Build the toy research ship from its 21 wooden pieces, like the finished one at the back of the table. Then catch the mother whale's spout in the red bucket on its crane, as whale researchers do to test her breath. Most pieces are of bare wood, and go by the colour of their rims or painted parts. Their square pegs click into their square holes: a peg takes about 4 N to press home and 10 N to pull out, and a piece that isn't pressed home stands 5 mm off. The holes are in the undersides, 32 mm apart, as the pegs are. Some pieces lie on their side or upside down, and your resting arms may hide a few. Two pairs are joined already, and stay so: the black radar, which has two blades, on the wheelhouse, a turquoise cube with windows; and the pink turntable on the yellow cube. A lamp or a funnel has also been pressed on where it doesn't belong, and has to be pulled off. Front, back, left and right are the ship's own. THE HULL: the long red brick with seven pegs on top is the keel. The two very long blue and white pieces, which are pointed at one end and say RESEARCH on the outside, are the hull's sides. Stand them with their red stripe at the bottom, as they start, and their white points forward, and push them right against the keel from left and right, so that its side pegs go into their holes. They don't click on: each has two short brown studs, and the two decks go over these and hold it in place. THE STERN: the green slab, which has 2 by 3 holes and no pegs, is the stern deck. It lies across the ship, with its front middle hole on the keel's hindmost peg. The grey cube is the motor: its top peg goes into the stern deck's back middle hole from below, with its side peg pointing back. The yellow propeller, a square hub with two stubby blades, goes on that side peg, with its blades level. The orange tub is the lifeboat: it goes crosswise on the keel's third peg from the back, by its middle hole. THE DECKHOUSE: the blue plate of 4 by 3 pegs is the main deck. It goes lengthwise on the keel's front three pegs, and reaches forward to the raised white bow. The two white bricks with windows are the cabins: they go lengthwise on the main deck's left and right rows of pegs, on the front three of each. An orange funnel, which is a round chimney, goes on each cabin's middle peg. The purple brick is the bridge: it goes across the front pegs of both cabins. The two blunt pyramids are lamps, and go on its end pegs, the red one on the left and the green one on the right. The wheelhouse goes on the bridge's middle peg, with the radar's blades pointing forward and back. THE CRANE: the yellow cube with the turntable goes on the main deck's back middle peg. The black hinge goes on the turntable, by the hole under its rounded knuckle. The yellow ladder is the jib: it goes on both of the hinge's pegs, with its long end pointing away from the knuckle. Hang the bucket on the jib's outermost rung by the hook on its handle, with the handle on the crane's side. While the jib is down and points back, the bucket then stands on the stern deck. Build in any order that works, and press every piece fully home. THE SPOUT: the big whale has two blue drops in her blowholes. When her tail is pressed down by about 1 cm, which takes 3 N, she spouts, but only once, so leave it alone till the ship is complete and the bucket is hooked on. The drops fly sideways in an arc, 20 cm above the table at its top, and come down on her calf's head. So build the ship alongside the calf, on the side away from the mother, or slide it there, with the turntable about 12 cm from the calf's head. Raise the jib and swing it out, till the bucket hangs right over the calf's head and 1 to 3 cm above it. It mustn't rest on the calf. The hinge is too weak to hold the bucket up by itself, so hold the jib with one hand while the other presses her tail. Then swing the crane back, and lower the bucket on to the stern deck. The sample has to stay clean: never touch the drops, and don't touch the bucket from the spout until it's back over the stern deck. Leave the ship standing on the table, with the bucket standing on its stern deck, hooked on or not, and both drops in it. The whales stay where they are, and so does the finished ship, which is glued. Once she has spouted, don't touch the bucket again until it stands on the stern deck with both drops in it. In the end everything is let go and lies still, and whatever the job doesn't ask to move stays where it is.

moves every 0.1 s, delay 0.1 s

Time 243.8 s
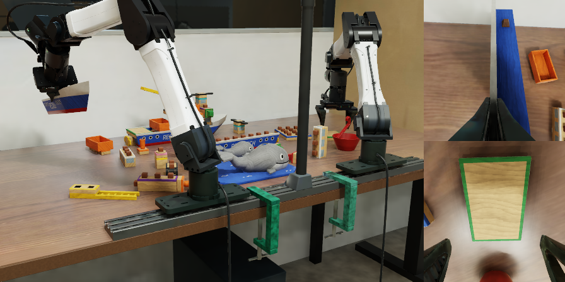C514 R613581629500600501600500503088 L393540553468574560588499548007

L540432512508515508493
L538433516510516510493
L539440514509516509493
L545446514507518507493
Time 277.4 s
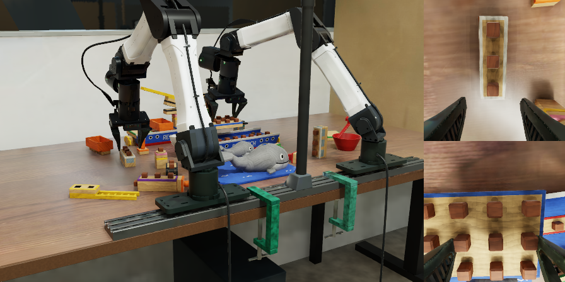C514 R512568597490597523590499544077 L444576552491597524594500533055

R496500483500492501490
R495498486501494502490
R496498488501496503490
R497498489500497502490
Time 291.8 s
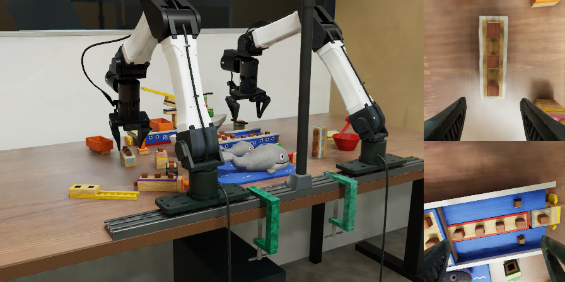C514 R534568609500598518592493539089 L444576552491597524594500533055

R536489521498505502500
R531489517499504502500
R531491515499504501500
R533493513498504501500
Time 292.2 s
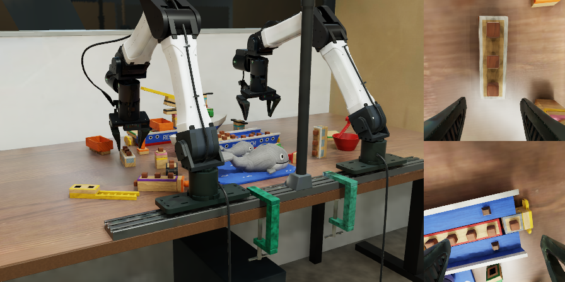C514 R543568615501599516594493534089 L444576552491597524594500533055

R539495515497504501500
R534495511497504501500
R535497509497504501500
R536498508497504501500
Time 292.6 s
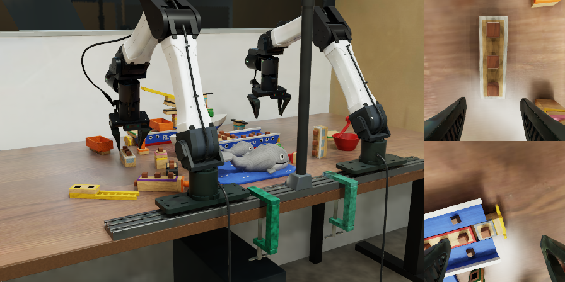C514 R553568621503599515595493530089 L444576552491597524594500533055

R541500508496504501500
R535499506497504501500
R535500504496504501500
R537501502496504501500
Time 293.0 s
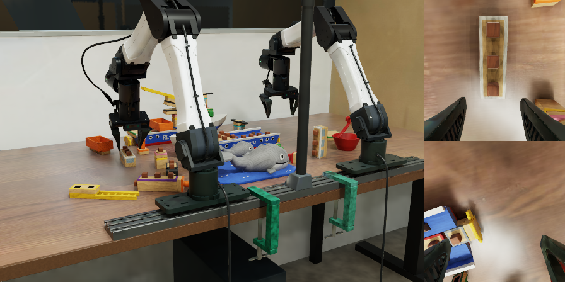C514 R564569626503599513597493525089 L444576552491597524594500533055

R542503503495504501500
R536502501495504501500
R536502499496504501500
R537504499495504501500
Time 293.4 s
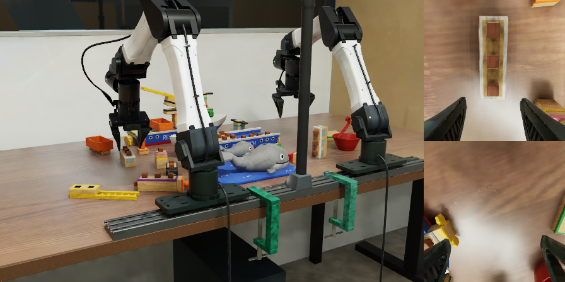C514 R576570629504599511598494520089 L444576552491597524594500533055

R543506498494505501500
R536504498495504501500
R535506496495504502500
R537506495495504502500
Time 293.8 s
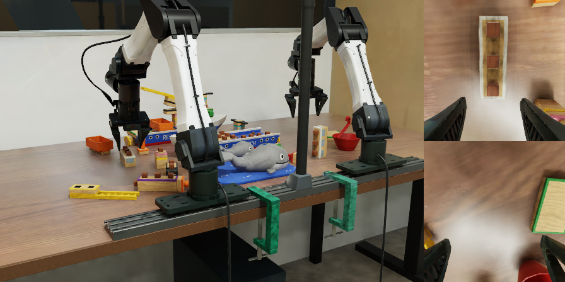C514 R587570631505600509599494515089 L444576552491597524594500533055

R542507494495505502500
R535507492495504502500
R533509490495504503500
R530510489494504503500
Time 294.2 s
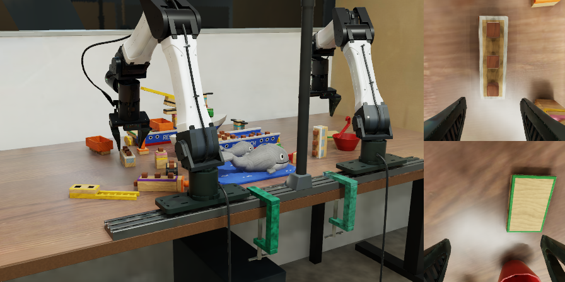C514 R600571632505600507599495509089 L444576552491597524594500533055

R529511488494504503500
R528509489495504503500
R519507489496502503500
R512510490496501503500
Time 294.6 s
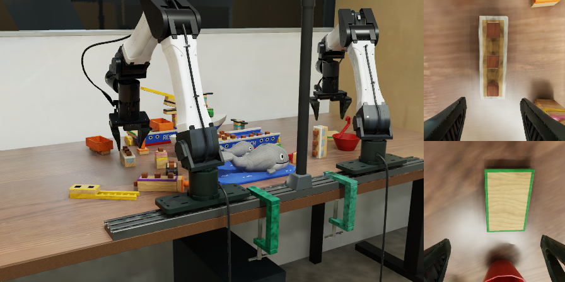C514 R609573631504600504600496505089 L444576552491597524594500533055

R508512490497501503500
R507514491497501503500
R507513492497502503500
R507511493498502503500
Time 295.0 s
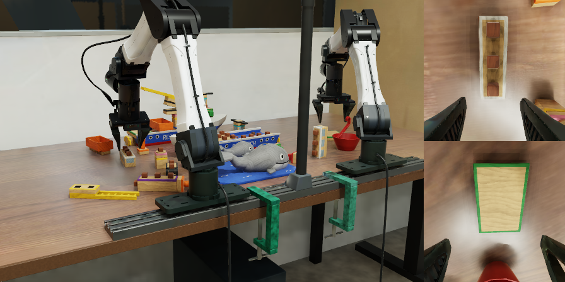C514 R611576630504600502600496505089 L444576552491597524594500533055

R507511493498502503500
R507511493498502502500
R506510493498502502500
R504507493498501502500
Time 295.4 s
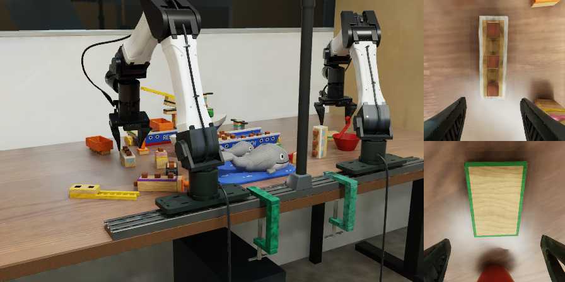C514 R612579630503600501600497505089 L444576552491597524594500533055

R504505493498501502500
R504503494
R504503494499502502500
R503503494499502502500
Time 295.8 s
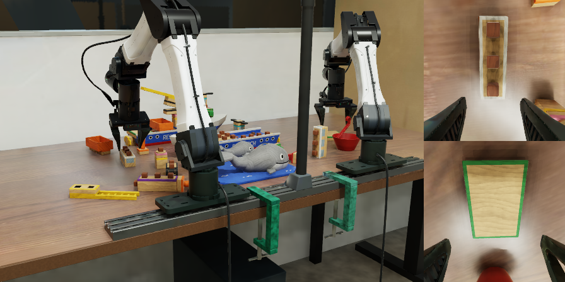C514 R613579630503600501600497505089 L444576552491597524594500533055

R502502495
R500499498
R499498500
R500497500
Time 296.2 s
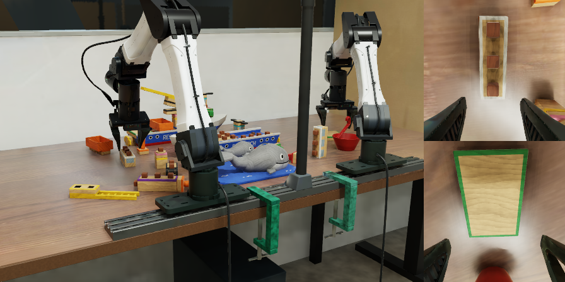C514 R613581628502600499600498504089 L444576552491597524594500533055

R500497500
R501496500
R500496501
R500496501
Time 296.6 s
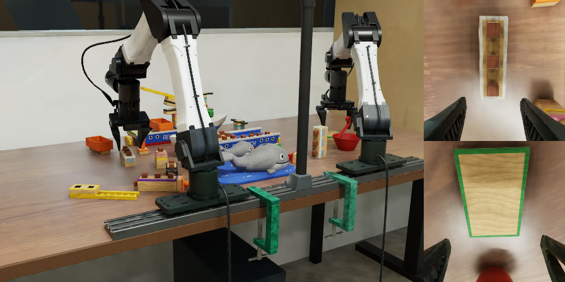C514 R613581628501600499600499504089 L444576552491597524594500533055

R500496501
R500496501
R500496501
R500496501
R500496501
R500497501
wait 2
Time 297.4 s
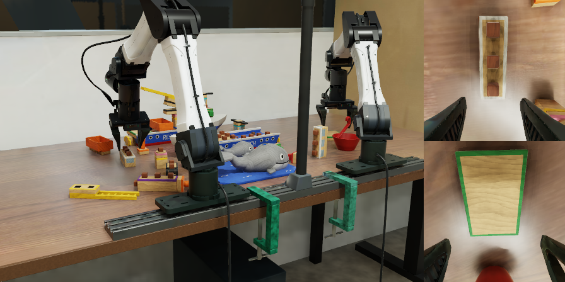C514 R613580628501600500600499504089 L444576552491597524594500533055

hold
R500508502501500501500
R499514504
R498516501500501502500
R499518498
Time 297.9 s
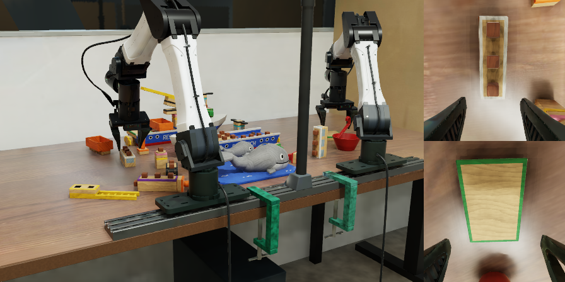C514 R613582630501600503600499504089 L444576552491597524594500533055

R499520497497501501500
R500520496497501501500
R500518496497501501500
R499520494496501501500
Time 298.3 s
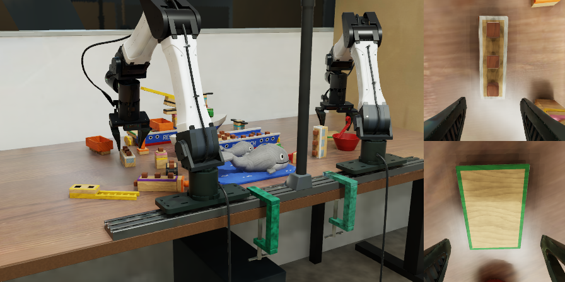C514 R613583630501600505600499503089 L444576552491597524594500533055

R499521495496501501500
R499522495495501501500
R500523495495501501500
R500522495495501501500
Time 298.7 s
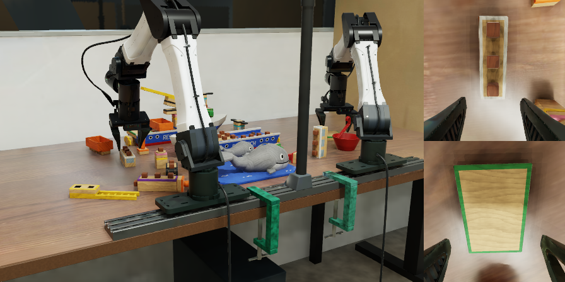C514 R613584631500600506600499503089 L444576552491597524594500533055

R500522494495501501500
R499521493494501501500
R499521492494501501500
R499520493494501501500
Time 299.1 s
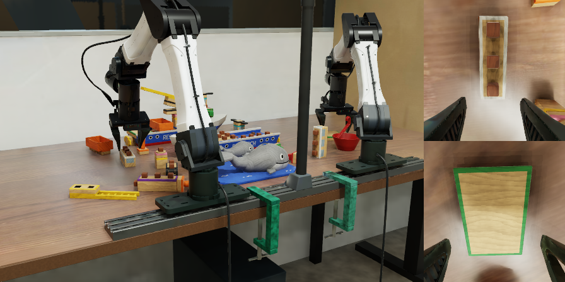C514 R613585631500600506600499503089 L444576552491597524594500533055

R500520493494501501500
R500517494495501500500
R500509496
R500503499
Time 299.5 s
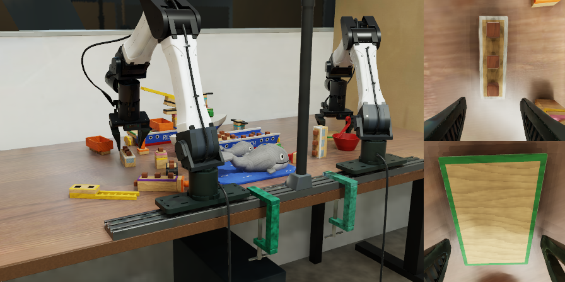C514 R613589629500600502600500503089 L444576552491597524594500533055

hold
hold
hold
hold
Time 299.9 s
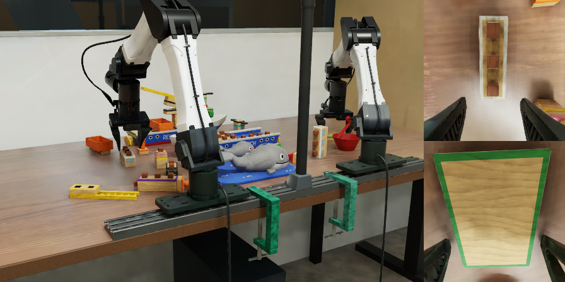C514 R613590629500600501600500502089 L444576552491597524594500533055

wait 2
R500499500500499500464
R500499500500499500464
R500499500500499500483
R500499501500499500489
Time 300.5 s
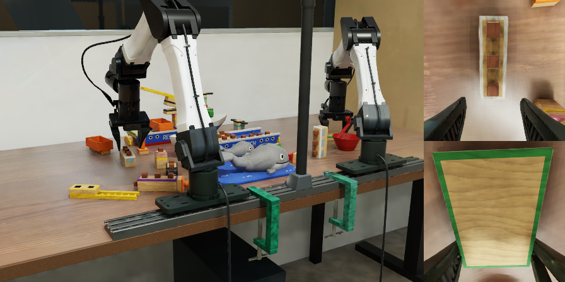C514 R613590629500600501600500502063 L444576552491597524594500533055

R499499501500499500489
R500499501501499500489
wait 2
R500492501
R500484501
R493473501501497500490
R488462503502496500490
R476462505505491500490
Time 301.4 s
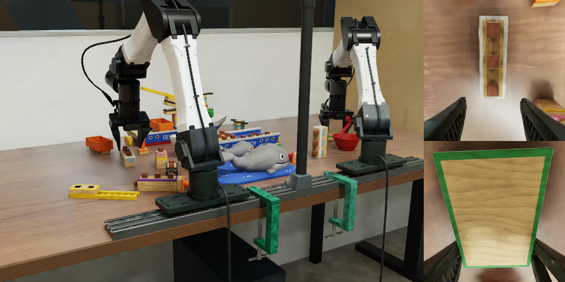C514 R613588626499600496600501503064 L444576552491597524594500533055

R463464506508486500490
R454466502508483500490
R468471501507488500490
R470477495505489501490
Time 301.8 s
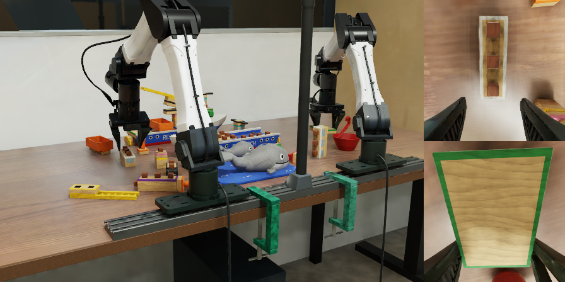C514 R602583627500600498599501516064 L444576552491597524594500533055

R467481491504487501490
R460483486503484500490
R467483489503487500490
R469484488503487501490
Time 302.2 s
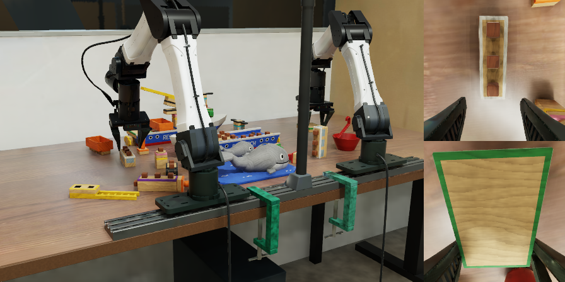C514 R590581624500600499595500531064 L444576552491597524594500533055

R469486485503487501490
R466486483503486501490
R473486487504489501490
R478489489504491501490
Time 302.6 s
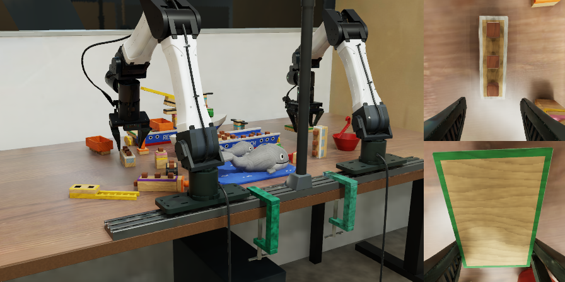C514 R582581619501600497591501542064 L444576552491597524594500533055

R482492491504492501490
R481493492504492501490
R481492493504493502490
R487494496505495502490
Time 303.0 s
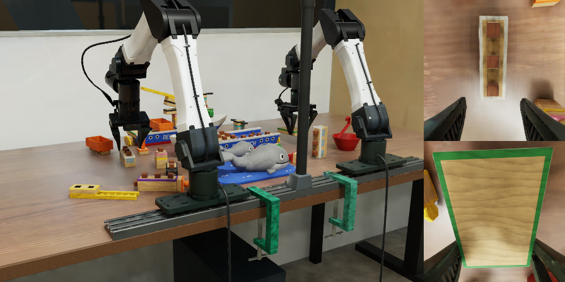C514 R577582616501600497587501549064 L444576552491597524594500533055

R492495498505498502490
R494495498504498502490
R493495499504499502490
R493496499504499502490
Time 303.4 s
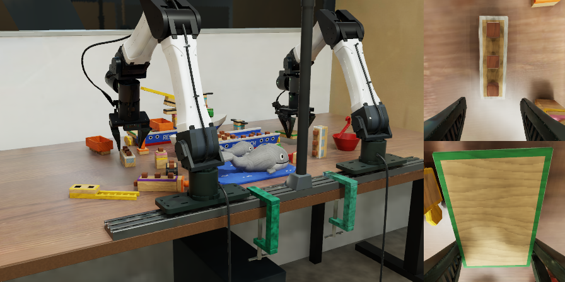C514 R576585615501600498586501551064 L444576552491597524594500533055

R493497499504499501490
R493496498503499501490
R494494499503499501490
R495493499503499501490
